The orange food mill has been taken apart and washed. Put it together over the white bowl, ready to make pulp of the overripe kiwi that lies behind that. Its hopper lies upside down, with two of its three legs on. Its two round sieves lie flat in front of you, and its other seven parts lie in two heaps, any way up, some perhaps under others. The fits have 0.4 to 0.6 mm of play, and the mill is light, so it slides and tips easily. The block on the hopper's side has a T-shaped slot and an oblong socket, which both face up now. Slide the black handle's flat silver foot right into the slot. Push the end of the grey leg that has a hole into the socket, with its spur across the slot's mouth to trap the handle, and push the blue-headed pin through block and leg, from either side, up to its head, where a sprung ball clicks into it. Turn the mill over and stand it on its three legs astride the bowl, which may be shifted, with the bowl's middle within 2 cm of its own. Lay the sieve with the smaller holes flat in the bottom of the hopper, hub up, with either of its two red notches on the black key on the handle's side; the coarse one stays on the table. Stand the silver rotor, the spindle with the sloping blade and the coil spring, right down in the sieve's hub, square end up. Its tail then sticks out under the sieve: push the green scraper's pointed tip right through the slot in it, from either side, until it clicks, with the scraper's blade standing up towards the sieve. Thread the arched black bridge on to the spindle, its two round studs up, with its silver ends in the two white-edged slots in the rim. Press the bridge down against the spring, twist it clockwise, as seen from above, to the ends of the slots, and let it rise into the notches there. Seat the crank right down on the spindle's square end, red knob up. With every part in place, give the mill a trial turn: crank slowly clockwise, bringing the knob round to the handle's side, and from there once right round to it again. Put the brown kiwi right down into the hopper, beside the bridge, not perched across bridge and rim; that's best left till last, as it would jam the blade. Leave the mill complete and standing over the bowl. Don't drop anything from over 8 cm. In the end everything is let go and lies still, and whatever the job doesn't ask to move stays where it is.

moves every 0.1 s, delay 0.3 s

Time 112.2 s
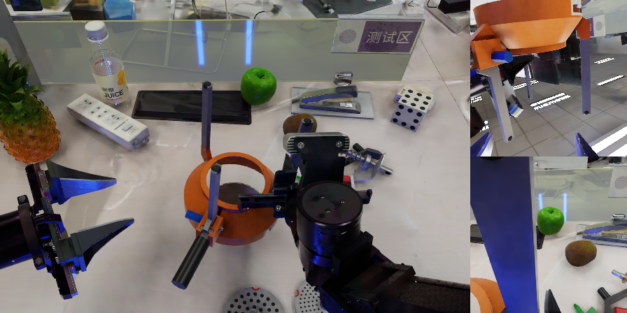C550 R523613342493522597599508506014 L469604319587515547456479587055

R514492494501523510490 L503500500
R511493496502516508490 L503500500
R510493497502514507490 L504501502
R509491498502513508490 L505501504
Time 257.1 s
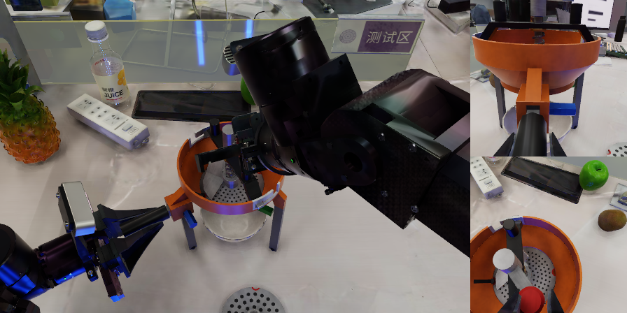C550 R509590332479569570595498531017 L476621324588497547547501412020

R479508494496498502490
R480508496496499501490
R483508500497500501490
R486508502
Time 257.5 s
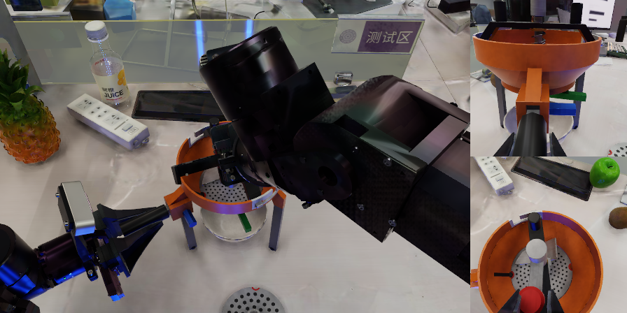C550 R503590328478569568595499532017 L476621324588497548548501412020

R488507504497501501490
R488507505497501500490
R493508502497501500490
R496507503497501500490
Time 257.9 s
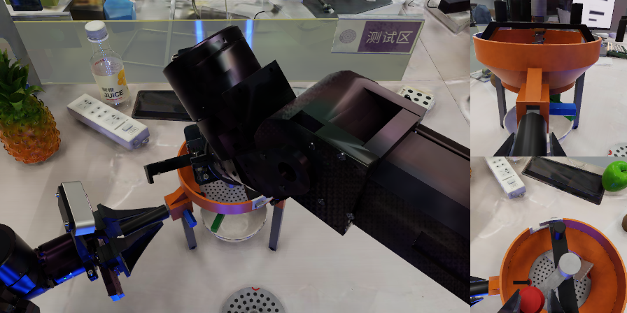C550 R496590329476569568594500534017 L476621324588497548548501412020

R496507505497501501490
R496507506497501501490
R497507504497501501490
R498507504497501501490
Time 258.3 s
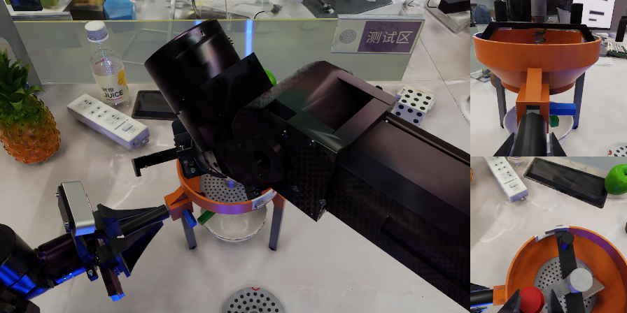C550 R493590331477569568594499533017 L476621324588497548548501412020

R498507504497501500490
R498507505497501500490
R499507503497501500490
R500507501497500501490
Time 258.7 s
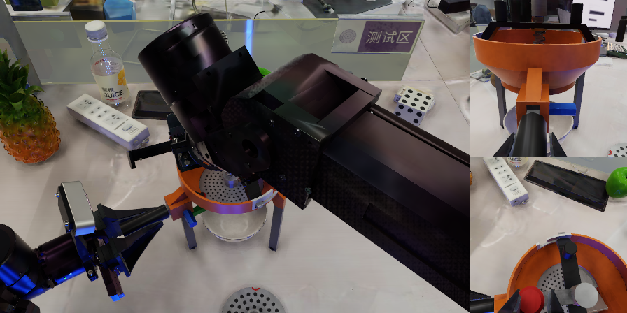C550 R492590334477569568594499533017 L476621324588497548548501412020

R500507499497500501490
R500507499497500501490
R500507498497500500490
R500507498497500500490
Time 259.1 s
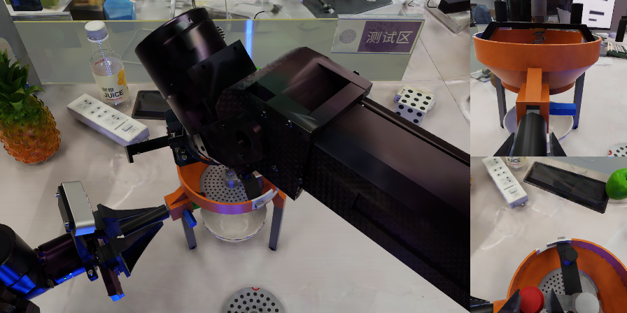C550 R491590335477569568595500533017 L476621324588497548548501412020

R500507498497500500490
R500507498497500500490
R500507498497500500490
R500507498497500500490
R501507498497500500520
R501507498497500500520
R501505499498501500516
R497488504504502504500
R498488504504502504500
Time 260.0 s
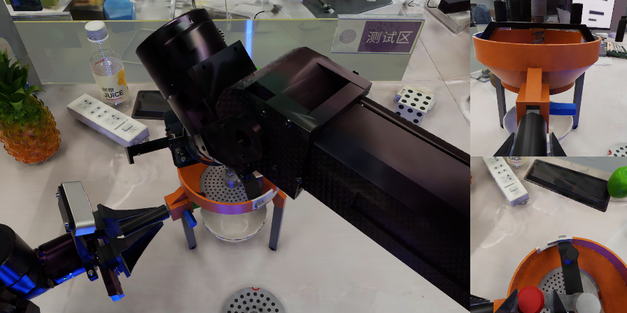C550 R492593334478572565594499534027 L476621324588497547547501412020

R498488504504501504500
R498489504503501503500
R499491502502501502500
R500494501
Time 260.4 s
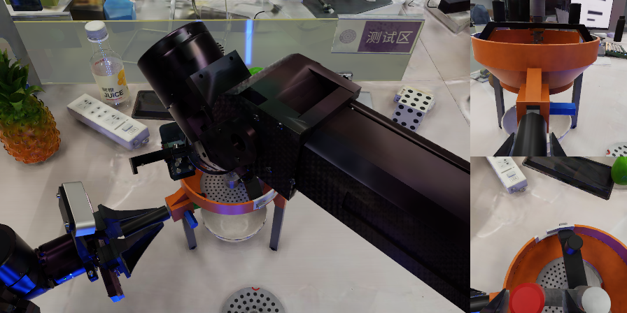C550 R492595334478574564594500533036 L477621324588497547547501412020

R501490496
R500482491
R505479500500499500500
R511481511500499501500
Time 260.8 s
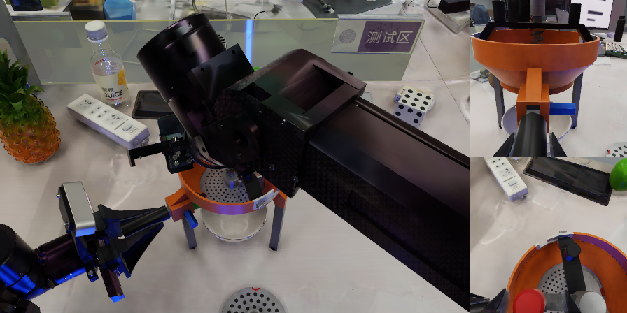C550 R491592335477572565595501532036 L477621324588497547547501412020

R515495525498498501514
R514508531497497500514
R512514533497495500508
R506508520498496500500
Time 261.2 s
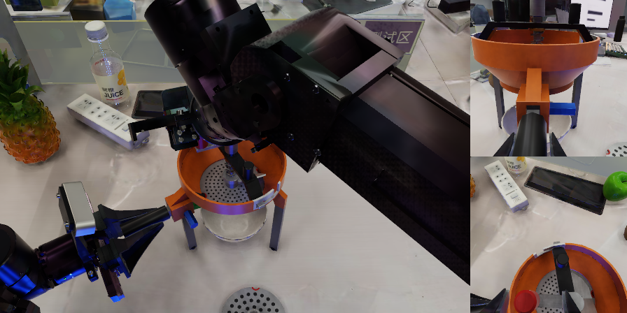C550 R494583337475570567595503532039 L477621324588497547547501412020

R506507520499496501510
R508510524499496502510
R515515533498496502506
R509511523499497501500
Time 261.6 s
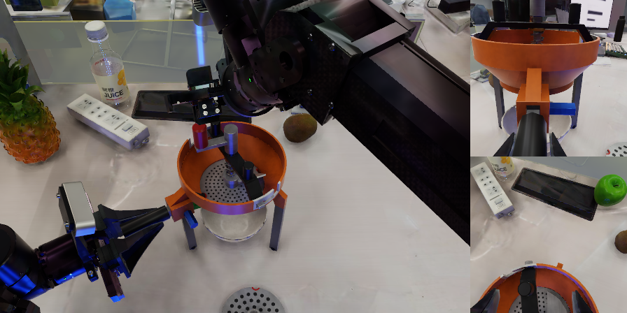C550 R500586347474572565594504533051 L477621324588497547547501412020

R507511519499496502510
R508513522500495503510
R516518530499496503506
R511513520499497501500
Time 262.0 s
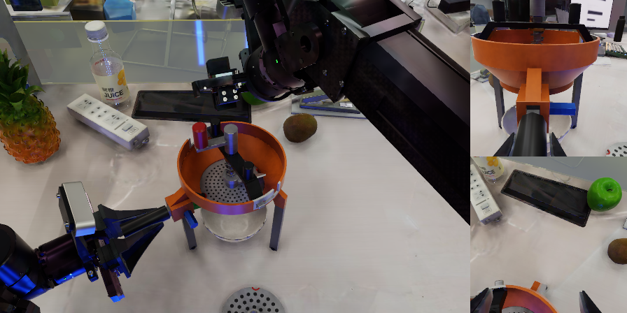C550 R505591357472572563594507534061 L477621324588497547547501412020

R508514517499496502511
R509516519499495503510
R517523526499496503506
R512518517499497501500
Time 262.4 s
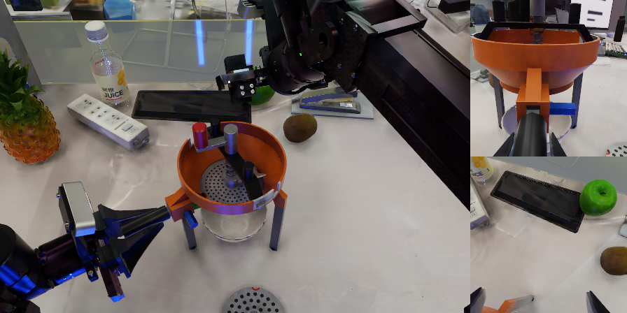C550 R511596365468572562593510536071 L477621324588497547547501412020

R509516514500496502509
R509518515500495503509
R517527521499496503505
R513522514498497502500
